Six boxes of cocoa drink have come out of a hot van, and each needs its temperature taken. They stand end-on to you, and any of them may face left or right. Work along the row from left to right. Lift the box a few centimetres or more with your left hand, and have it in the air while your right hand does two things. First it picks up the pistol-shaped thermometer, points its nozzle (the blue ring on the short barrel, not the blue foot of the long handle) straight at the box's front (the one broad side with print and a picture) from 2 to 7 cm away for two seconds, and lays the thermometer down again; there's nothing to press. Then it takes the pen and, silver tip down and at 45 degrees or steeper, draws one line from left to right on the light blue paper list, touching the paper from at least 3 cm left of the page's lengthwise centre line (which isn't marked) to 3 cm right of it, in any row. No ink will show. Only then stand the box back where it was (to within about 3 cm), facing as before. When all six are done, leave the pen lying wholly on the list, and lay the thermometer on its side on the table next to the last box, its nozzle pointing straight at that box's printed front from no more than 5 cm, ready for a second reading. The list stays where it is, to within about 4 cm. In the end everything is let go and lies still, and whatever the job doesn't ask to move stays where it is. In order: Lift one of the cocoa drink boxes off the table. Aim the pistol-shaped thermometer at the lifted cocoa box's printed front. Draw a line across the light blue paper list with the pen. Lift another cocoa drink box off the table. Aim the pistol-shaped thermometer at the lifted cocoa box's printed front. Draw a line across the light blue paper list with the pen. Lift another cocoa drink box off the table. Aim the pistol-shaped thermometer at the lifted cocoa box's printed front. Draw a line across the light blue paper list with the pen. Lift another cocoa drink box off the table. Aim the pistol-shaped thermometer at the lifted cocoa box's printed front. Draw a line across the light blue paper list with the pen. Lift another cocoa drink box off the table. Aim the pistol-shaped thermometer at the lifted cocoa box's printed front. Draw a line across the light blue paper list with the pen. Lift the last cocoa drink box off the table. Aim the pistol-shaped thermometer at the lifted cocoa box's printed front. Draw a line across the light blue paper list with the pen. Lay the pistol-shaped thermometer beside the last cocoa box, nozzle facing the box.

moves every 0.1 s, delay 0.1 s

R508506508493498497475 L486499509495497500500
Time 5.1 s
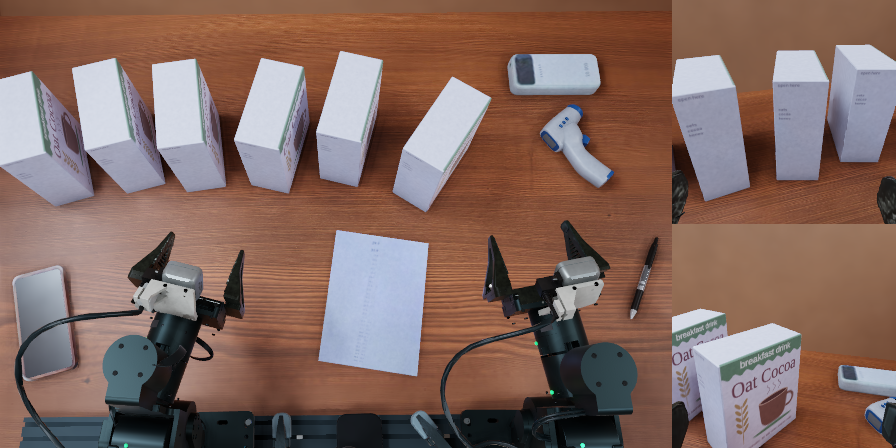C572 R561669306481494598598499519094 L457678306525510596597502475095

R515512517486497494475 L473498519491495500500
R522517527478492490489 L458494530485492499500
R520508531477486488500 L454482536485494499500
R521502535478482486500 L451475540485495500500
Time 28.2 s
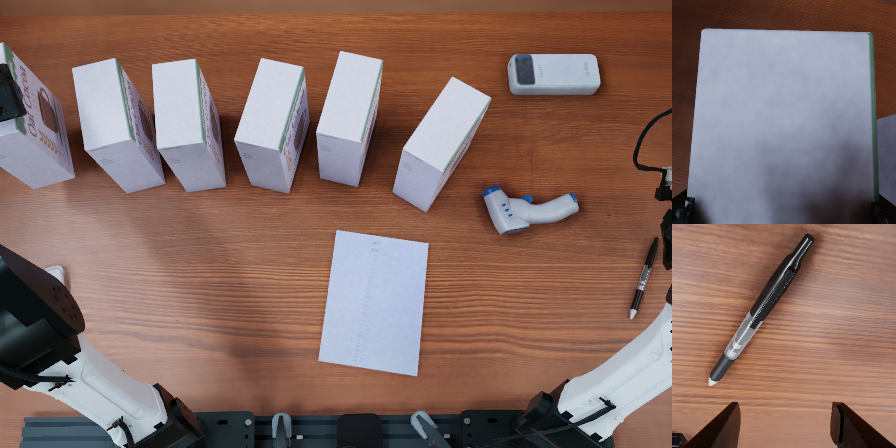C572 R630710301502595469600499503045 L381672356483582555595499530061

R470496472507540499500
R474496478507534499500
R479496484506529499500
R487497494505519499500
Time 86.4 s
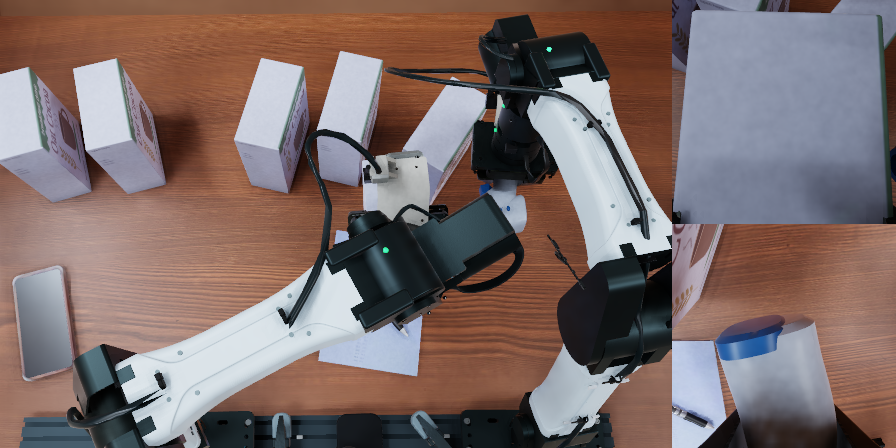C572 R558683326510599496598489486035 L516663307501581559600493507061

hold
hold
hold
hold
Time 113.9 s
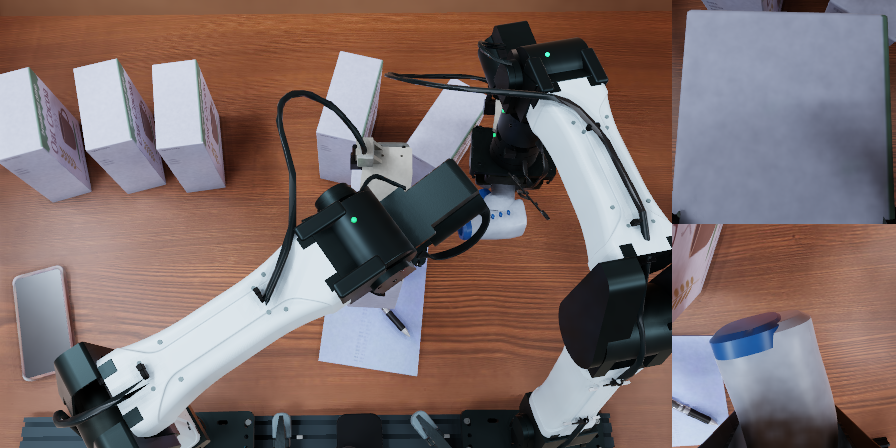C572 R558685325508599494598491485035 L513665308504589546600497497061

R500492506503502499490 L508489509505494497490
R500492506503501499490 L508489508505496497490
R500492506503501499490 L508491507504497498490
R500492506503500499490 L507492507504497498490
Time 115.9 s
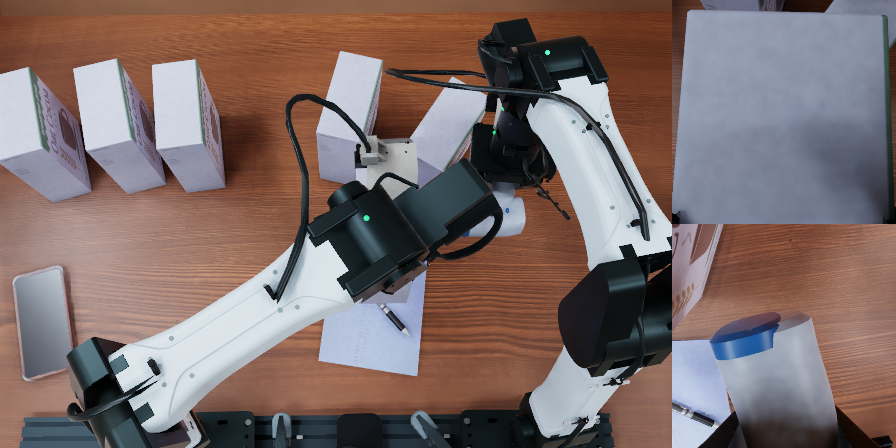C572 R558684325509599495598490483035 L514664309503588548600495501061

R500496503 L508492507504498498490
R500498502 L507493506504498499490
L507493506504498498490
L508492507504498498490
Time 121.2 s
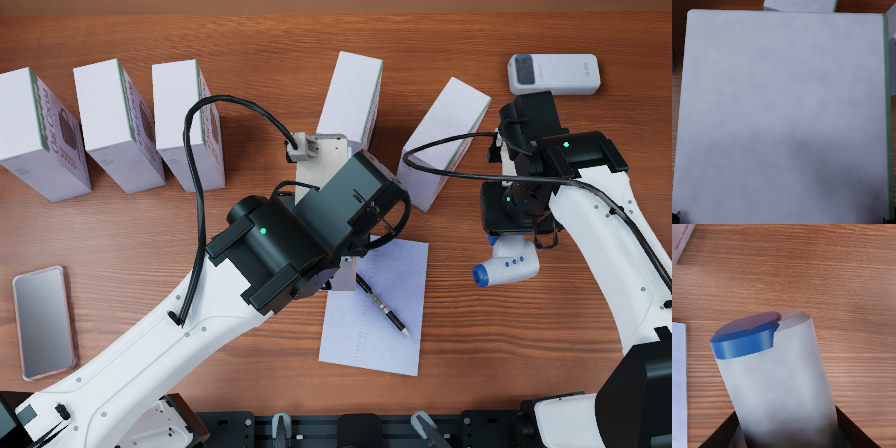C572 R563696313504599512600496502035 L493663311505584553600495499061

R525534451508469504490 L431513490497519505490
R515538466506474504490 L443513495497520504490
R507543478504478504490 L457513500498520503490
R499544488500484504490 L481514516498519501490
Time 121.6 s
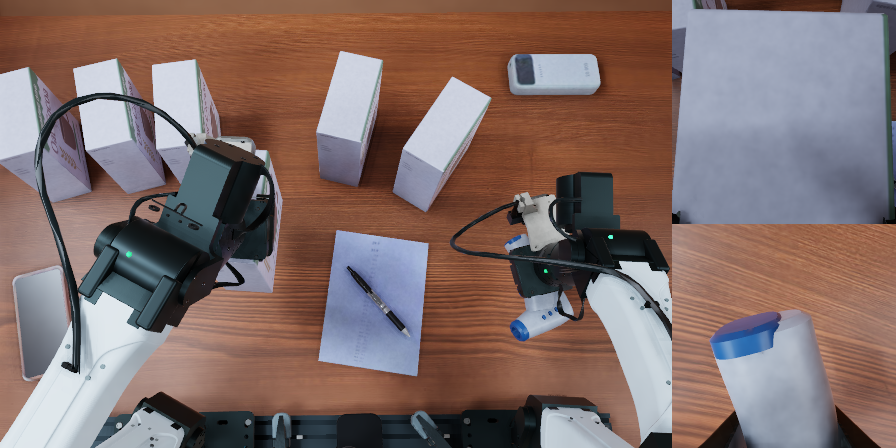C572 R572707301496597522597498524035 L467664312505585553600499492061

R497544490497490504490 L497517529498517500490
R496541489496494503490 L512519546497514499490
R496537486496496503490 L519517556497510498490
R496525485497497503530 L523509565499507497490
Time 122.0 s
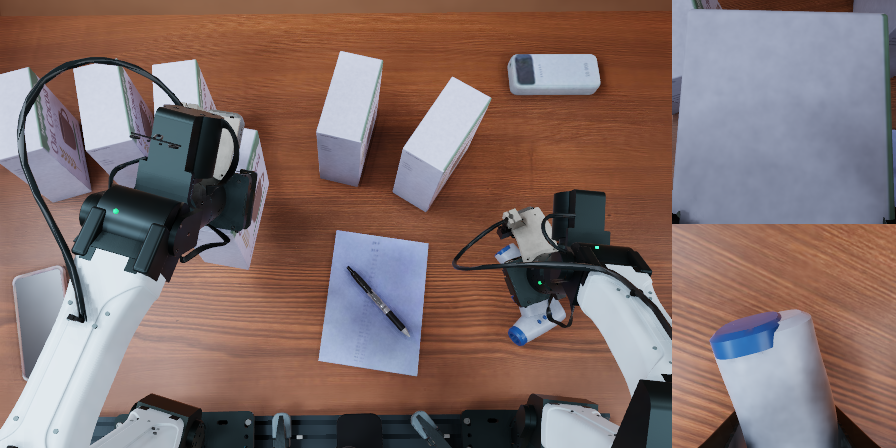C572 R572719301492597522594500533035 L464670325507586551598503482061

R497515487498498502530 L522504568501505496490
R498508490499499502525 L521504568501504496490
R498507490 L519506567501504496490
R499489491 L516506556501504496490
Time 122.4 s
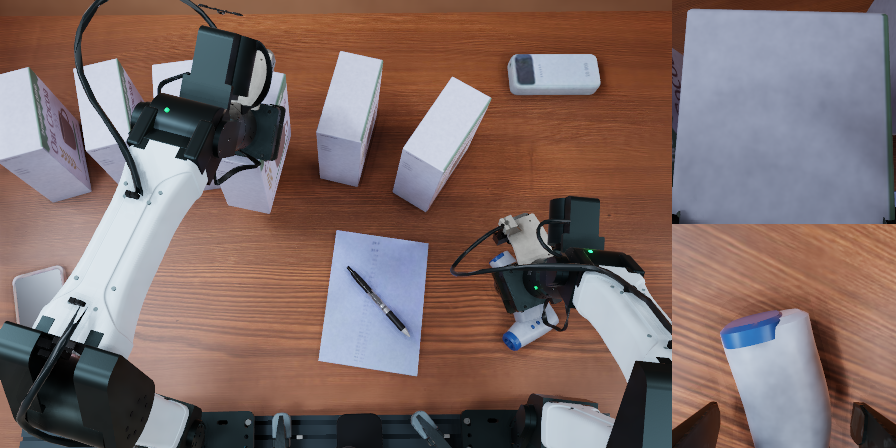C572 R571723300491597521594502534064 L471674348508586550598503480061

R500471492499499500500 L513504545501503496490
R499452501502499499500 L507500525501503496490
R499441514508498497500 L504496511501503496490
R487454508505496495480 L501494500500503496490
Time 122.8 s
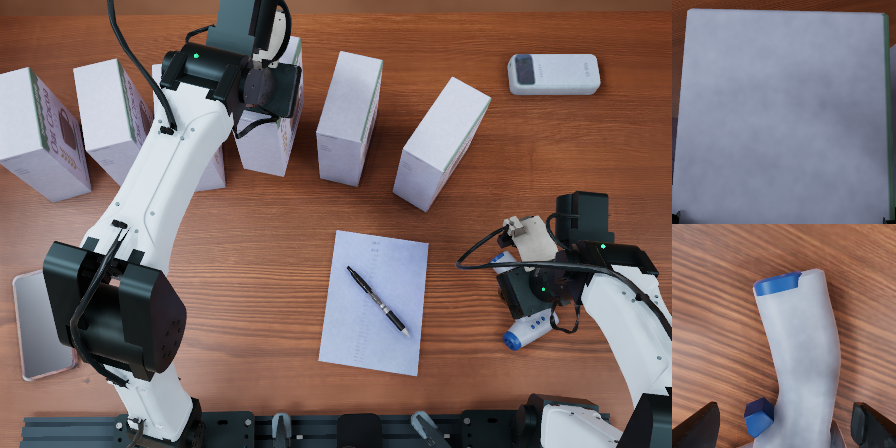C572 R571713296490598515594504534065 L475677362508586550598502480061

R475470499500494493480 L500494498500503496490
R458489489493492491491 L500495496500503497490
R447498484490492490500 L500494496500503497490
R440505481487493488500 L499493494500503497490
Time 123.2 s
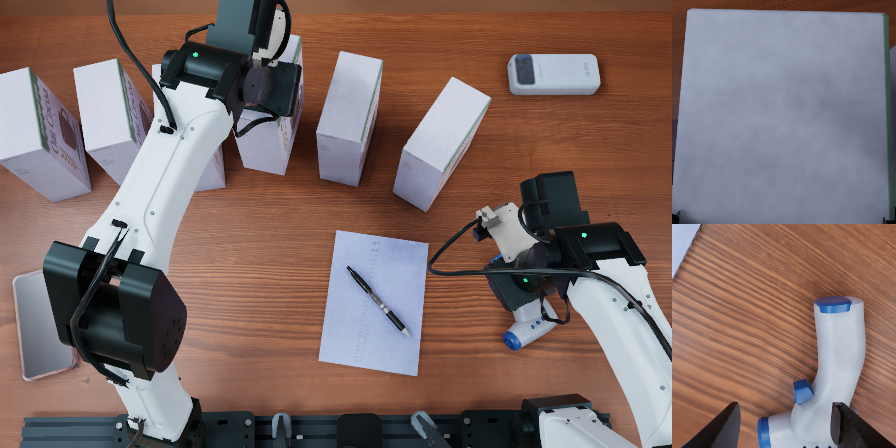C572 R559704295493599510588501547045 L475676363509586550598502480061

R439507480486495487500 L499493493500503497490
R439507482488496488500 L499493494501503496490
R439506482488496489500 L499493494501503496490
R450505484491497491500 L499493494501503497490
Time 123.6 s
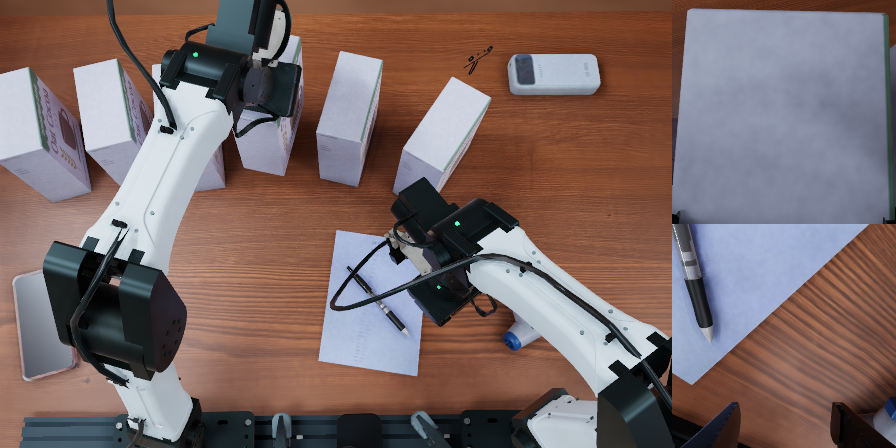C572 R537706288507599491579500561045 L475676363508586550598502480061

R458504487493498493500 L499493493501503497490
R477502492496501496500 L499493494501503497490
R489501496 L499493493501503496490
R498501497 L500493493500503496490
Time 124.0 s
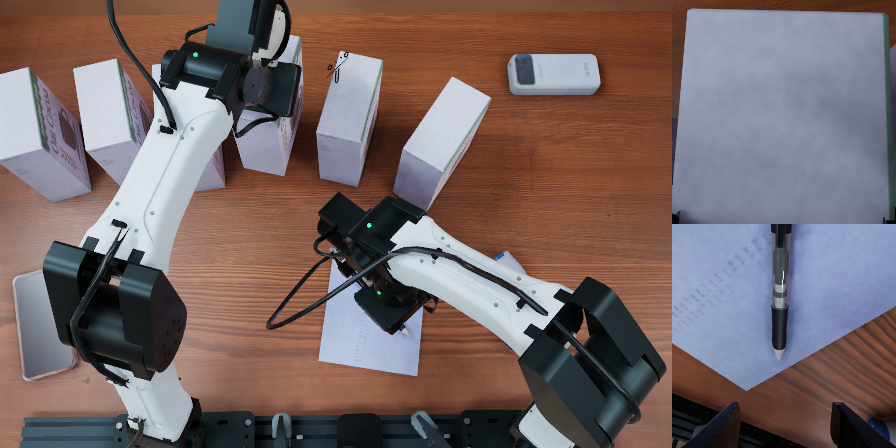C572 R525707285515597484576499565045 L475676363508586550598502480061

R499501498 L500493493500503496490
R499501498 L499493494501503497490
R499501498 L499493494501503497490
R499501498 L499493493501503497490
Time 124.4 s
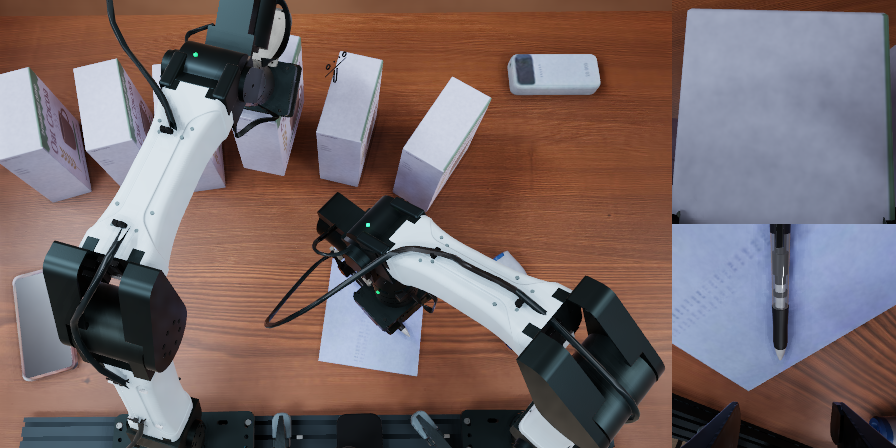C572 R524707285516597483577498564045 L475676363508586550598502480061

R499501498 L499493493500503496490
R499501498 L500493493500503496490
L500493494501503496490
L499493494501503497490
L499493493501503497490
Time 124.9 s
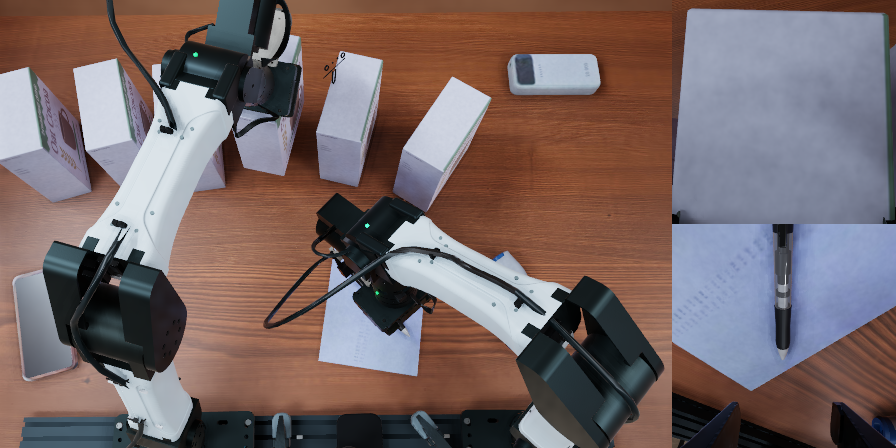C572 R524707284515597483578499563045 L475676363508586550598502480061

L499493493501503497490
R501518500 L499493493500503496490
R501535501499499500500 L500493493500503496490
R505544497497498498500 L500493494501503496490
R511544492495498495500 L499493494501503497490
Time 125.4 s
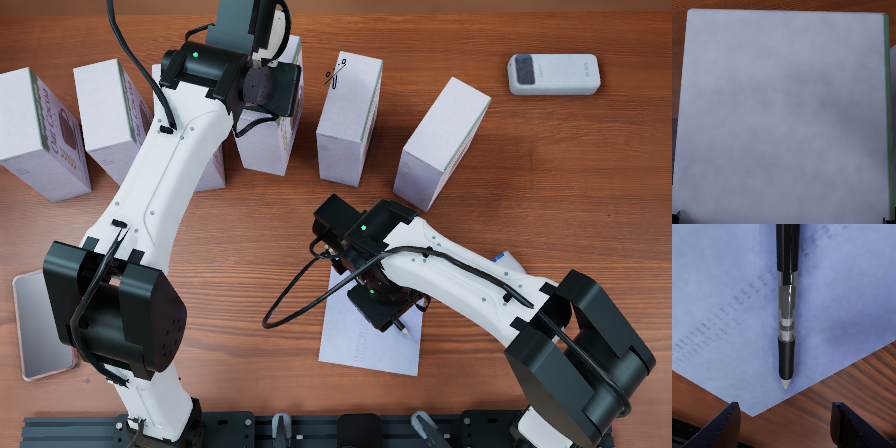C572 R522713286513598485578499563045 L475676363508586550598502480061

R511538492496498496500 L499493493500503497490
R510534493496498497500 L499493493501503497490
R510522493497498497460 L500492494501503496490
R510512493497498497460 L500493493500503496490
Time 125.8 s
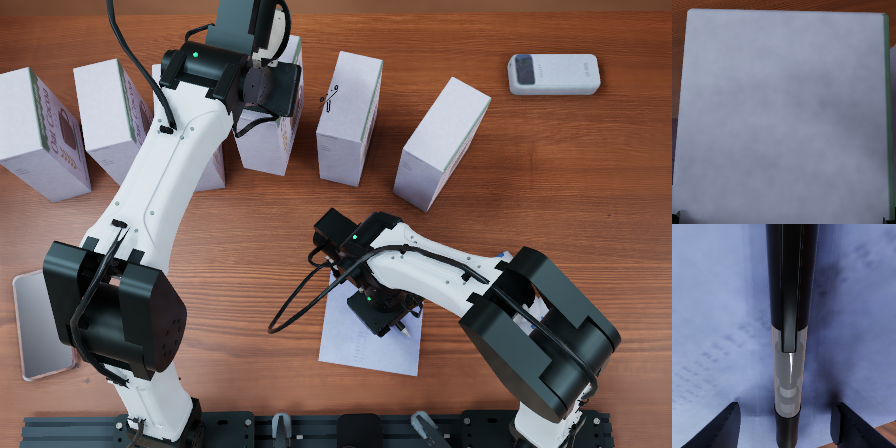C572 R522724286515597483578499563034 L475676363509586550598502480061

R511512493497497497478 L499493493500503496490
R511512492497497497490 L499493494501503497490
R511512492497498497491 L499493494501503497490
R511512492497498497491 L499493493501503497490
R510494493497498497491 L499493493500503496490
R509476495498498497491 L500493493500503496490
R504455497499496501491 L500493493501503496490
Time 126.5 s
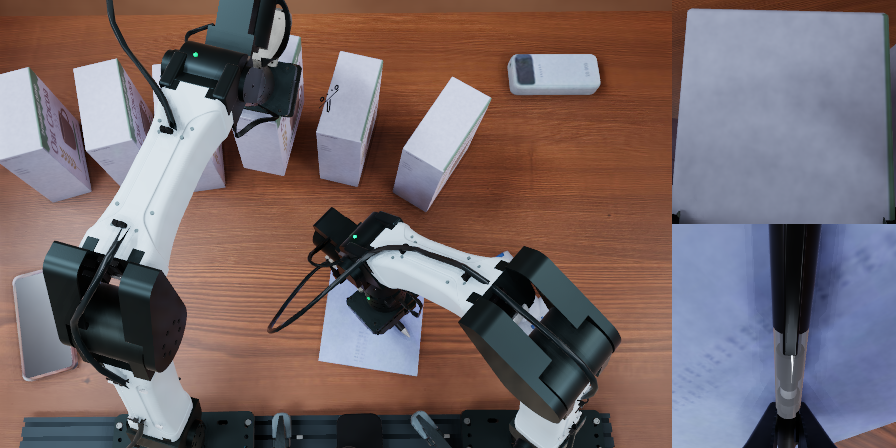C572 R523723284517597481578499563010 L475676363509586550598502480061

R492437507504495508491 L499492494501503497490
R482446512508488520491 L499493493501503497490
R479464510509481528491 L499493493501503497490
R482482503506475529491 L499493493500503496490
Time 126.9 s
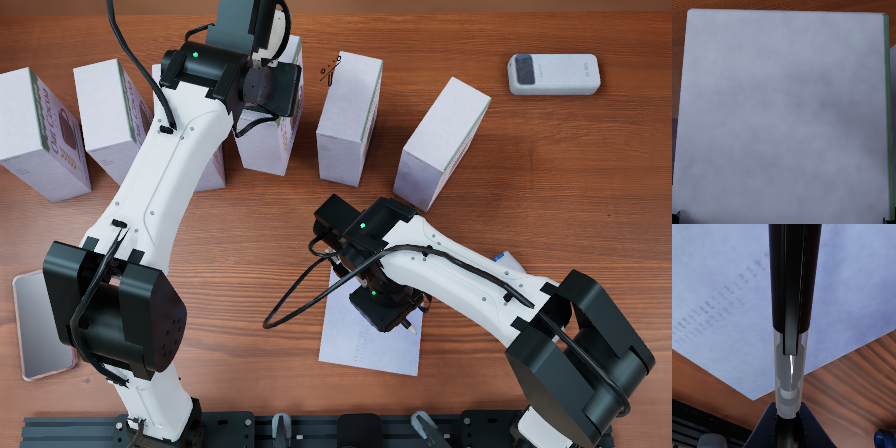C572 R521708285511598484574503567010 L475676363509586550598502480061

R487492495504471528491 L500493493500503496490
R491496493502469527491 L500493494501503496490
R491496492502468528491 L499493494501503497490
R489495492503468530491 L499493493501503497490
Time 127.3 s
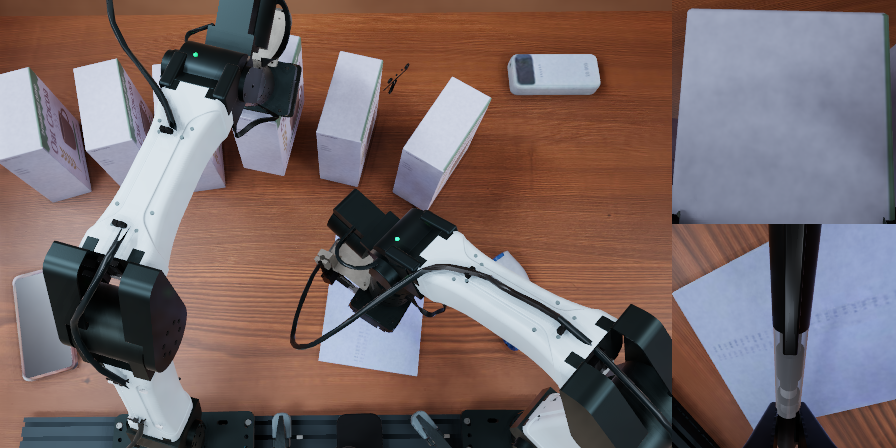C572 R514706287484598490552517584010 L475676363509586550598502480061

R488494491504468531491 L499493493501503497490
R488494489504467531491 L499493493500503496490
R487493489504467531491 L500493493500503496490
R486493488505467532491 L500493493501503496490
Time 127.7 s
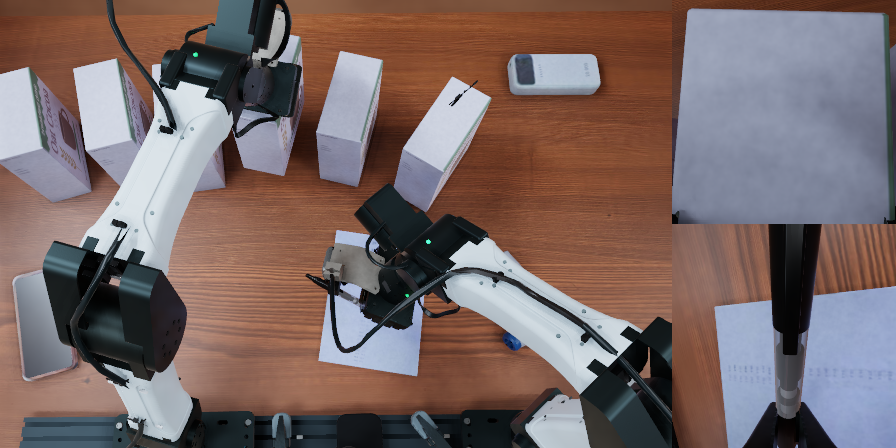C572 R509705287459590486520524595010 L475676363509586550598502480062

R485492489505467533491 L499493494501503497490
R485493487505467533491 L499493493501503497490
R485496488504467533491 L499493493500503497490
R486500488504468533491 L499493493500503496490
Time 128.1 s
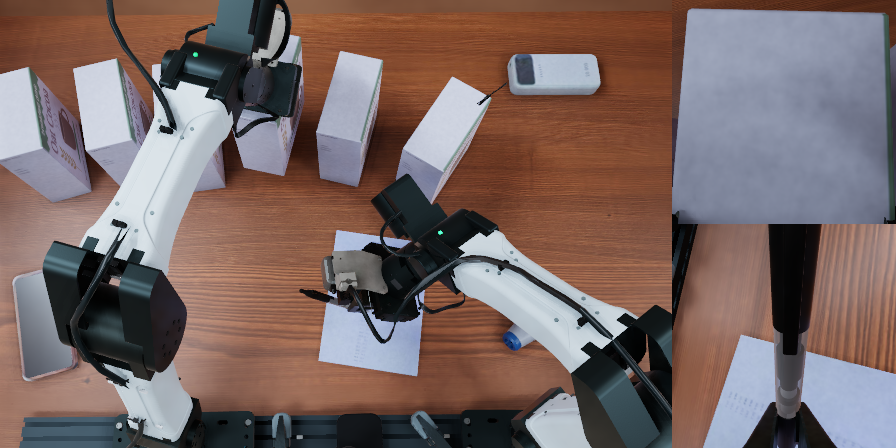C572 R504703286439575474484520597010 L475676363509586550598502480062

R485500491505469535491 L500493494501503496490
R485507499506476530491 L499493494501503497490
R484513507507483525491 L499493493500503497490
R489507508506491517491 L499493493501503497490
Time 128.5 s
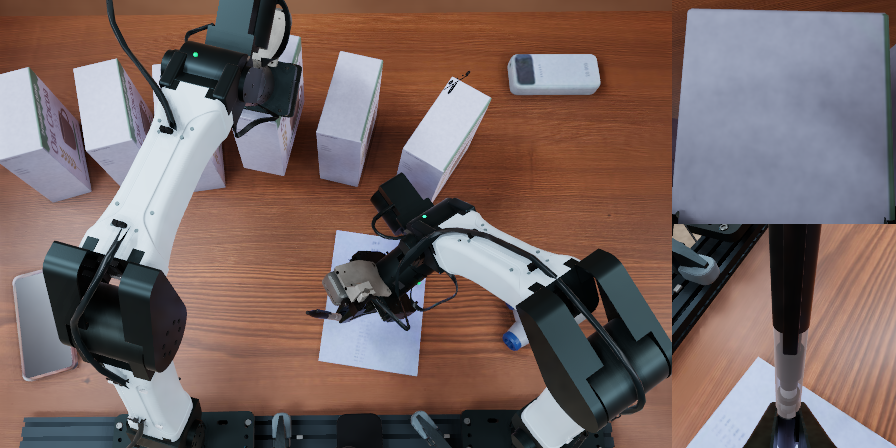C572 R499709283431558456454513588010 L475676363509586550598502480062

R495499505504495511491 L500493494501503496490
R497492505504498508491 L500493493500503496490
R498492505503499507491 L499493493500503496490
R499493505502500505491 L499493494501503497490
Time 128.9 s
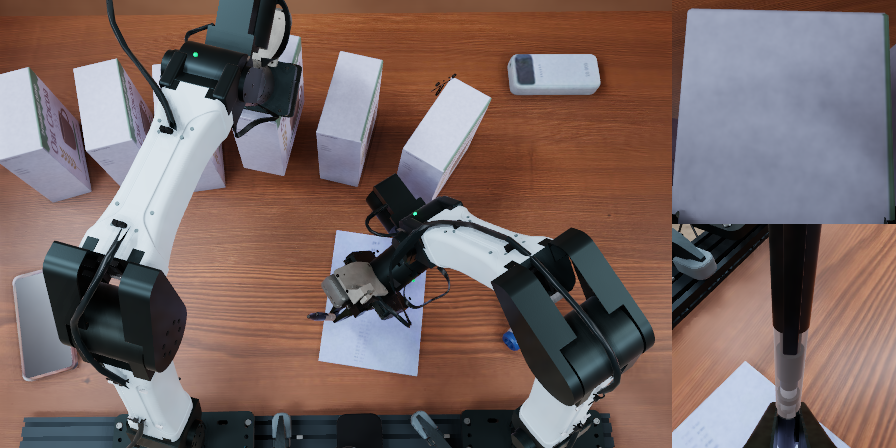C572 R498711283430554453448507585010 L475676363509586550598502480062

R499494505502500505491 L499493494501503497490
R500494505502500504491 L499493493501503497490
R500494505502500504491 L499493493500503496490
R499494505502500504491 L499493493500503496490
R499494505502500505491 L499493493501503497490
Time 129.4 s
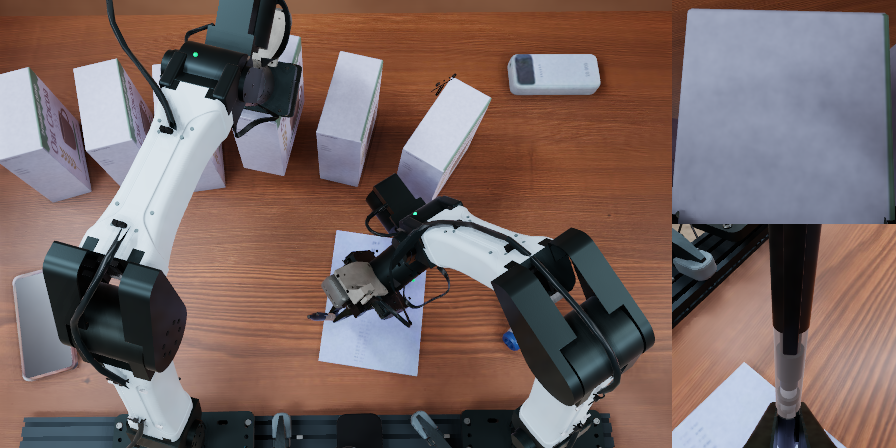C572 R497711283430553453448506585010 L475676363509586550598502480062

R500495505502500504491 L499493494501503497490
R500495505502500504491 L499493493501503497490
R500495505502501504491 L500493493500503496490
R500495505502501504491 L500493493500503496490
R500495504501501504491 L500493493501503496490
R501495504501501504491 L499493494501503497490
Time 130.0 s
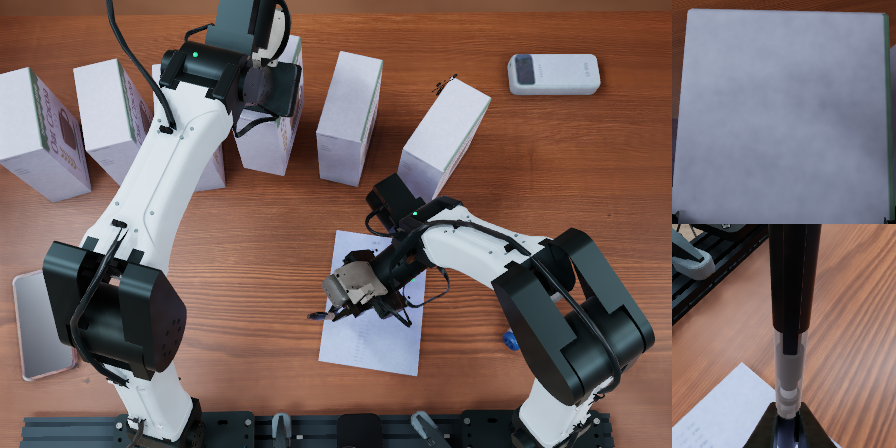C572 R497711284429553454448505585010 L475676363509586550598502480062

R501495504501500504491 L499493493500503497490
R501495503501500503491 L499493493501503497490
R500495504501501503491 L500493494501503496490
R500495504501501504491 L500493493500503497490
R500495504501501503491 L500493493500503497490
R501495503501500503491 L499493494501503497490
R501495503501500503491 L500492494501503496490
R500495504501500504491 L500493493501503496490
R500501504501501504491 L500493493501503496490
R500507504500501505491 L499493493501503497490
R502512502498501505491 L499493493500503497490
R504515499497501504491 L499493493500503497490
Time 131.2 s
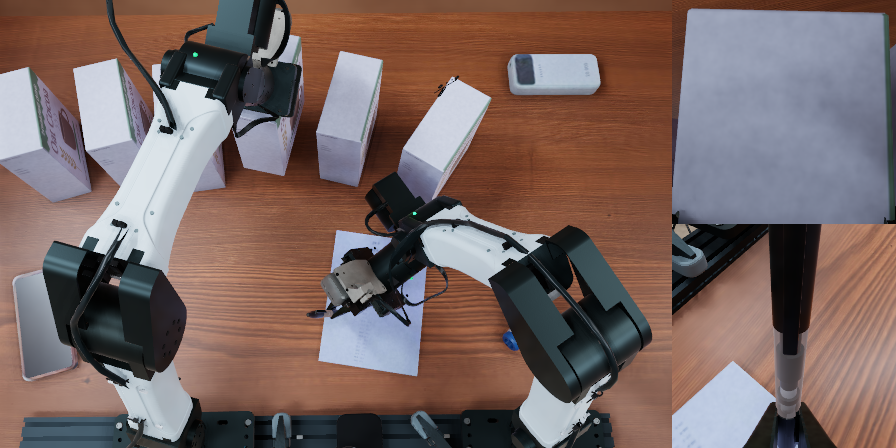C572 R496712285428553454448502585010 L475676363509586550598502480062

R505516497497501504491 L500493493501503496490
R506516495496501504491 L500492494501503497490
R518512492498504504491 L499493493500503497490
R529512489501507502491 L499492493501503497490
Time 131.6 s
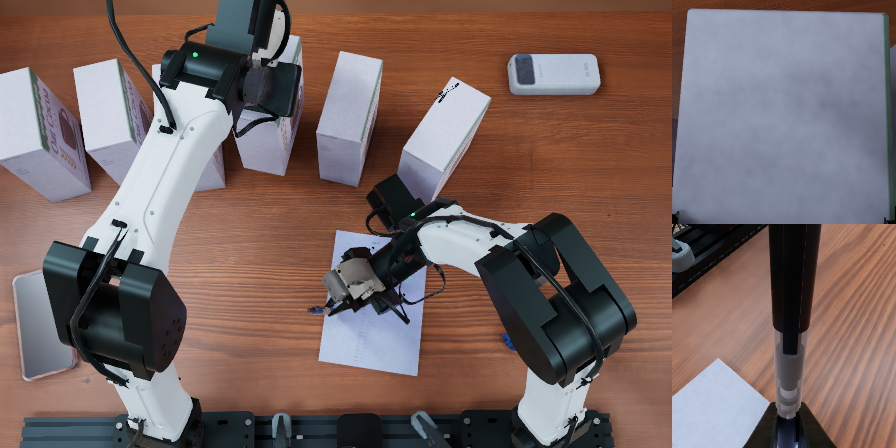C572 R495714286424547455449500586010 L475676363509586550598502480062

R538512487502509499491 L500493493501503496490
R543512487503511496491 L500493493501503496490
R543512490503512495491 L500493493500503496490
R542512491503513494491 L499493493500503497490
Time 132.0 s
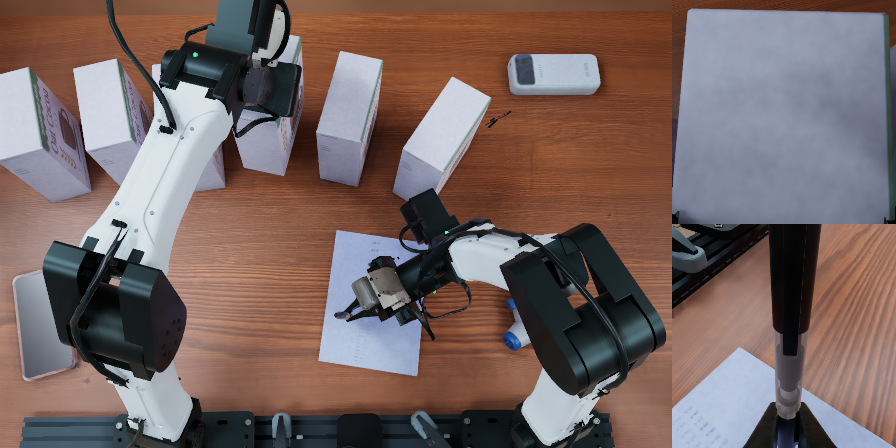C572 R504714284417541463458496591010 L475676363509586550598502480062

R541512492503514493491 L499493493501503497490
R541512492502515493491 L499492494501503497490
R540512493501517492491 L499493493500503497490
R539512494500517492491 L500493493500503496490
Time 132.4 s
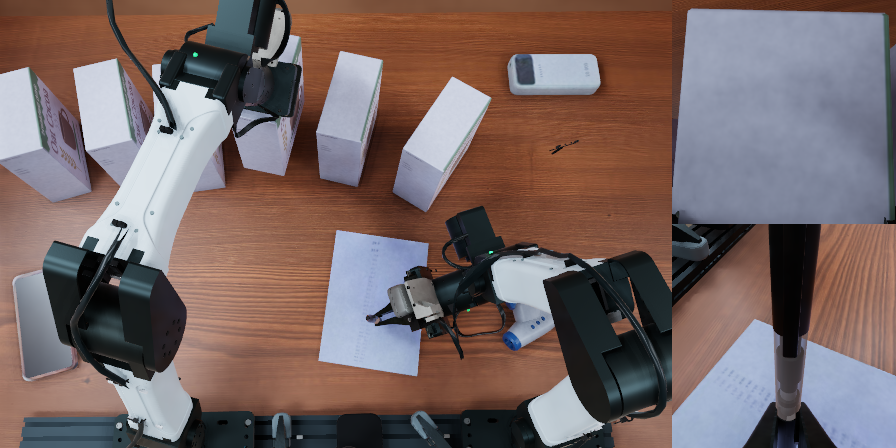C572 R515714283412541477473496596010 L475676363509586550598502480062

R537512494499517492491 L500492493501503496490
R535512495497517492491 L499492493501503497490
R525512493498511492491 L499493493500503497490
R515512492499505492491 L499493493500503497490
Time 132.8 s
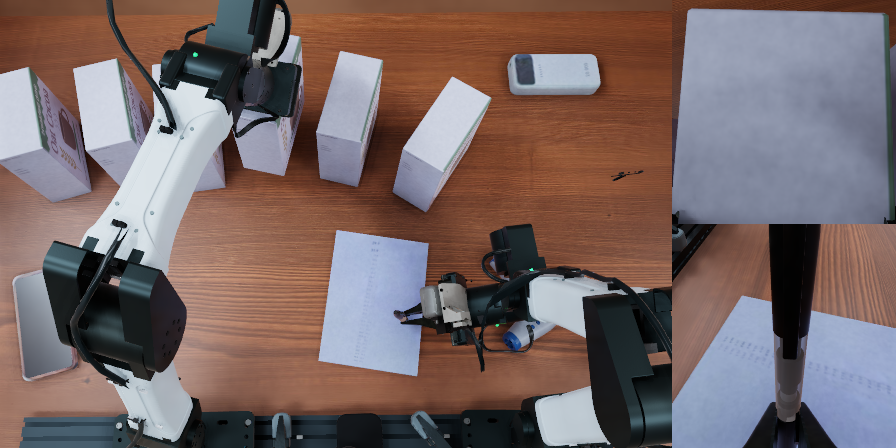C572 R524714284409541493491498600010 L475676363509586550598502480062

R510496493500502492491 L499492493501503496490
R509479494500502491491 L500492494501503496490
R505475500499506483491 L499493493501503497490
R500476511499511477491 L499493493501503497490
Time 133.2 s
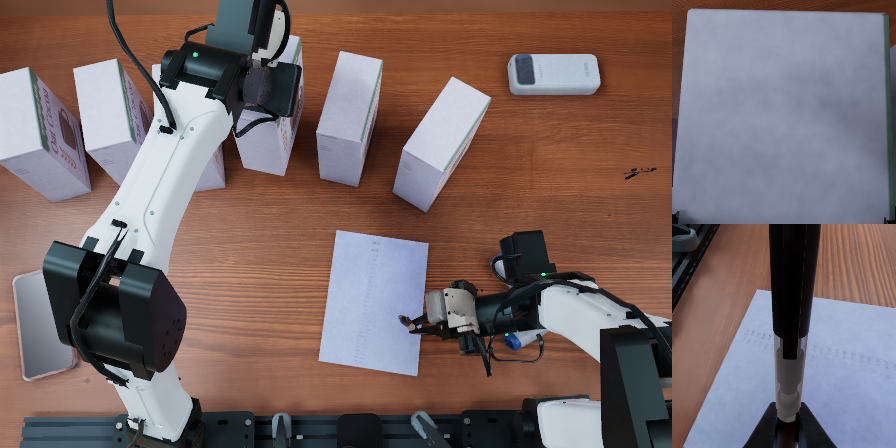C572 R526711281412548493494503600010 L475676363509586550598502480062

R497489511492518471491 L499493493501503497490
R499501510486525467491 L499493493500503496490
R501509510484530465491 L500493493500503496490
R503510512485532464491 L500492494501503497490
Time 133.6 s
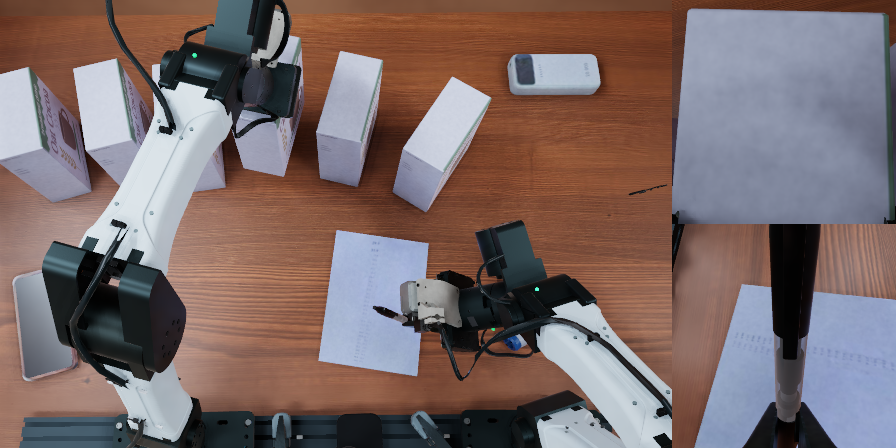C572 R523706282428570497504509600010 L475677362509586550598502479062

R504508514487533465491 L500492494501502497490
R504508516489533465491 L500492494501502497490
R504507515490532465491 L500505494501502497490
R503506515492531466491 L500518494501502497490
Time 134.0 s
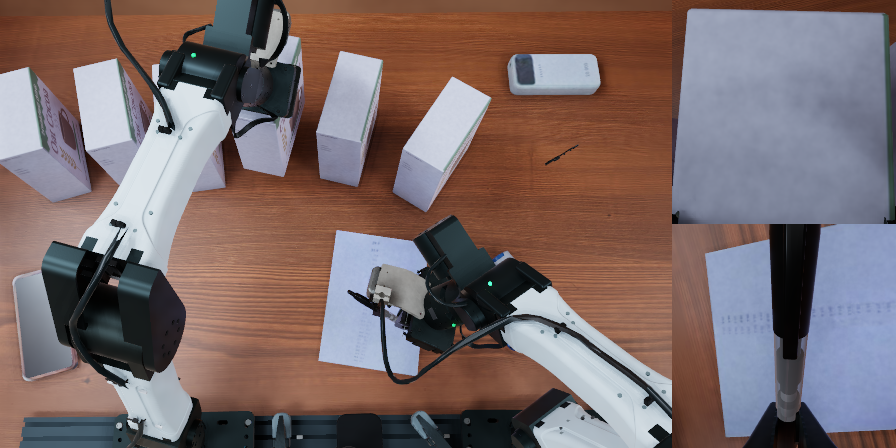C572 R523709282459591495533519593010 L475677363510586550598501479062

R501504516493530467491 L500526493500502498490
R500503515494529468491 L499528492499502498490
R499504514495527470491 L499520494499502498490
R498505513496525471491 L500514495500502498490
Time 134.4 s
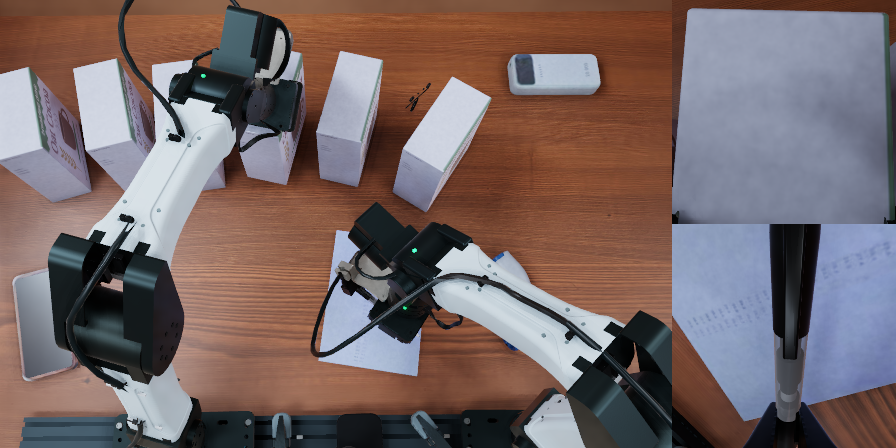C572 R522711283493599487561514578010 L475687362510586551598501479062

R499515512499519479491 L500511496500502498490
R500524510502514486491 L500513495500502498490
R503528507503508492491 L500509494499502498490
R502528506503504495491 L500505495499502498490
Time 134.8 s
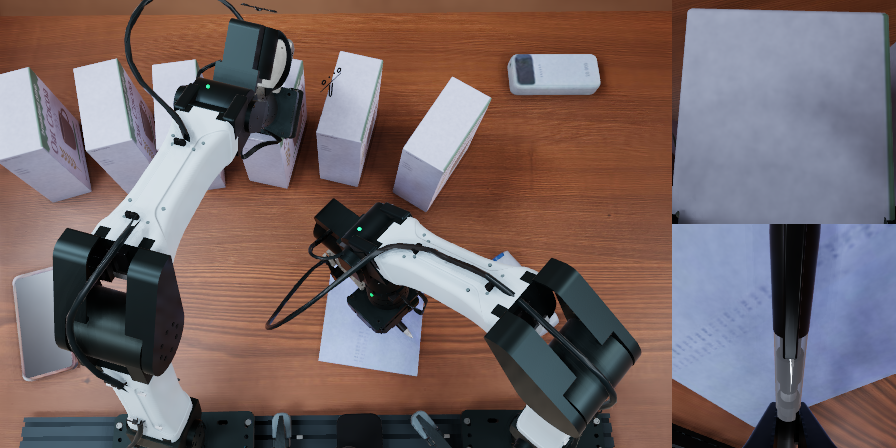C572 R521717285512597480576504565010 L475691362510585551598501479062

R504519502502502496491 L500501496499502498490
R508511498500501496491 L500500496499502498490
R510505497500500497491 L500500496499502498490
R510504497500500497491 L500500496499502498490
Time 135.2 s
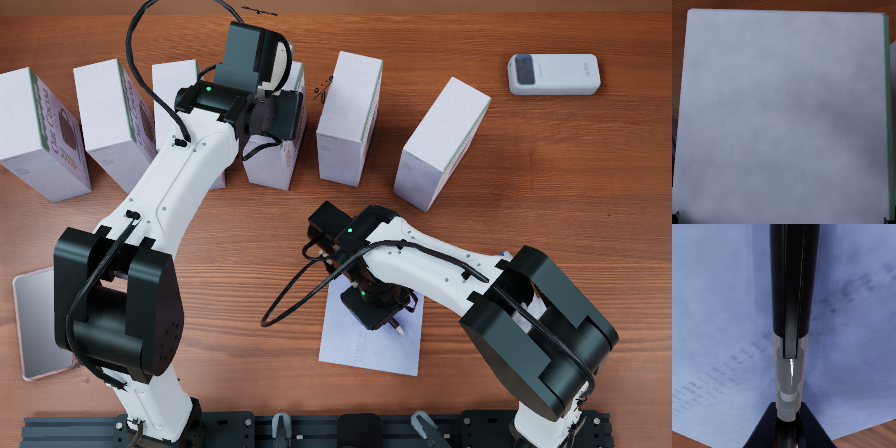C572 R519722287513598482578502563010 L475691362510585551598501479062

R510504497500500497491 L500500496499502498490
R509504497500500497491 L500500496499502498490
R509504498500500497491 L500500496
R509504498500500497491 L500500497
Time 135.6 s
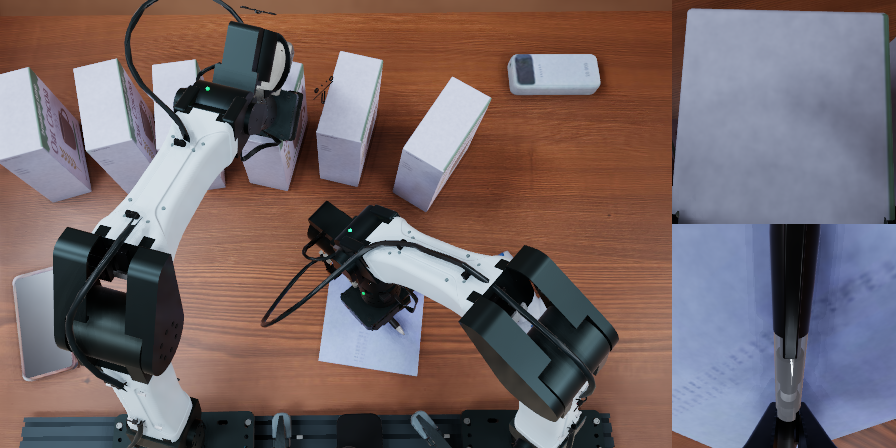C572 R520722287513598482578502563010 L475692362511586551598500478062

R509504498 L500499497
R509504498 L501499497
R509504498 L501499497
R508504498 L501499498
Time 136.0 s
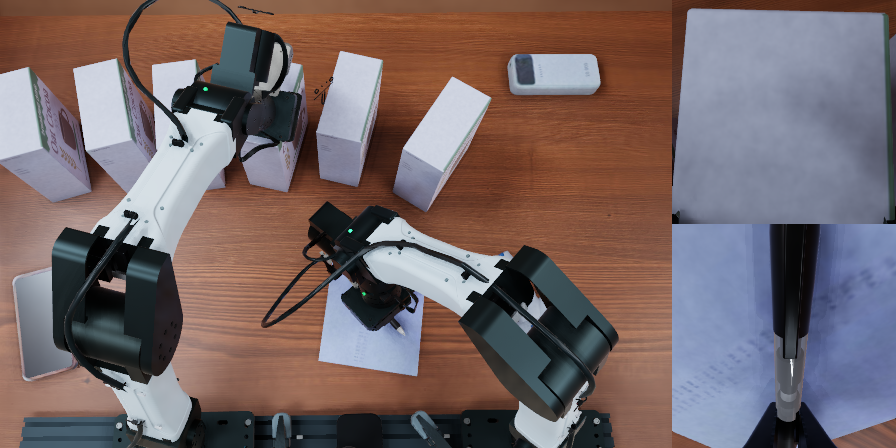C572 R520722286513597482578501563010 L475692362512586550597500478061

R507503499 L501499498
R507503499 L501499498
R507503499 L501499498
R507503499 L501499498
R507503499 L501499498
R507503499 L501499498
R507503499 L501499498
R506502499 L500499499
R504501500 L500499499
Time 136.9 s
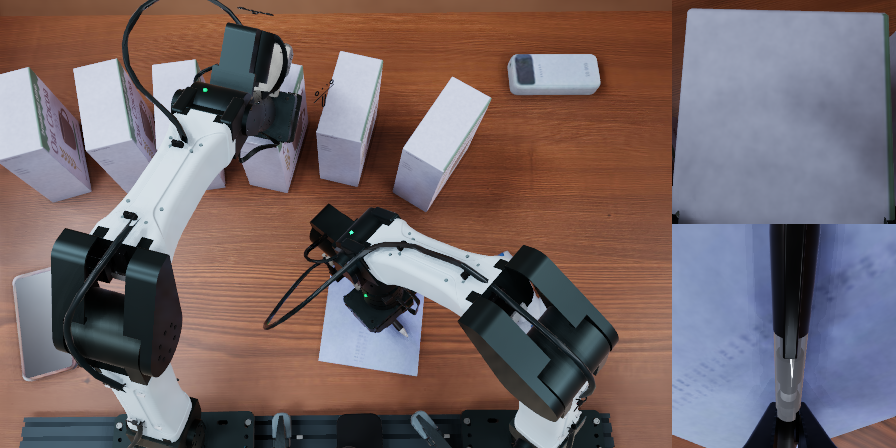C572 R521723286515597482578500563010 L475692361512586550597500477061

hold
hold
hold
hold
R500500500500499500536 L500499500500500500534
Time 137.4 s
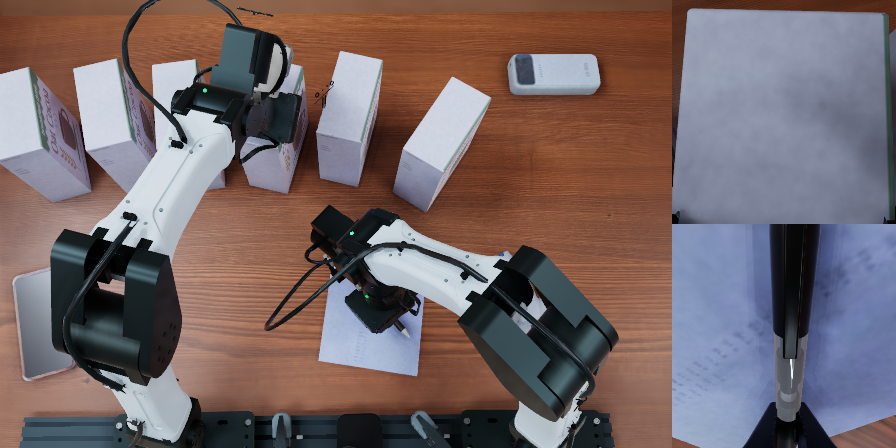C572 R522723286515597482577500563010 L475692361512586550597500477061

R500500500500499500536 L500499500501500500534
R500500500500500500522 L500499500500500500526
L500504500
R500483500 L499495497
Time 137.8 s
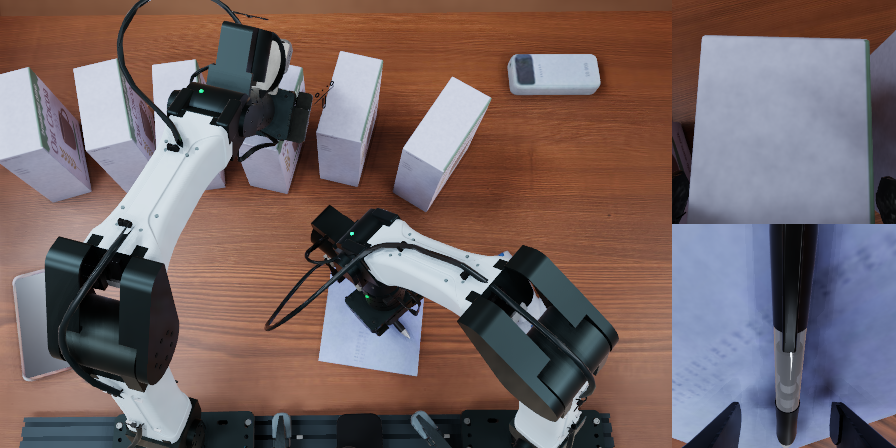C572 R522723286516597482577499563044 L475689361513584552597499477094

R500467500 L498481494
R498451503502500502500 L498459495
R490441512507500507500 L499440499504499499500
R502450517511502510525 L507446502505500499500
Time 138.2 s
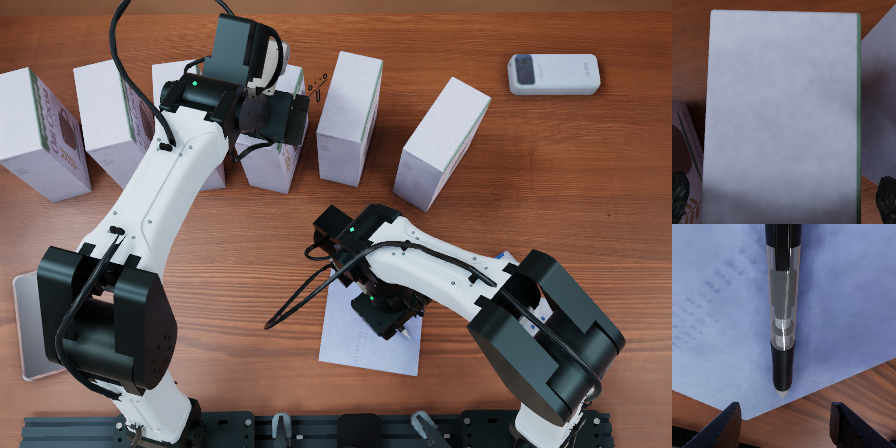C572 R525715283521595477577498563044 L474683357512587547597499477094

R517464518512504510525 L514461504504500499500
R543477519514507510512 L533490507500499501500
R560487517515508509500 L549510508497499502500
R570489517516508509500 L563526512496498503500
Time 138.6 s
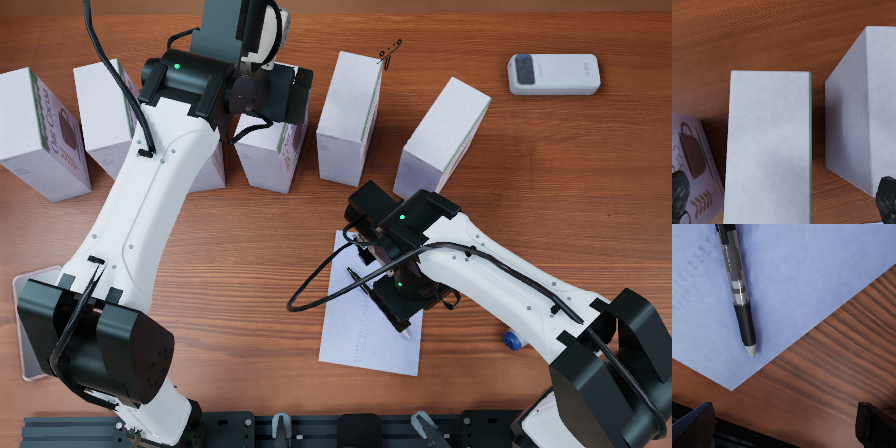C572 R533705288509599488583499556069 L480666357515583553597498475094

R571490517517507509500 L563540513493496504500
R570491517517505509500 L551542512493495505500
R568491515516503509500 L540536511495494505500
R554492512513499508500 L521527509497494505500
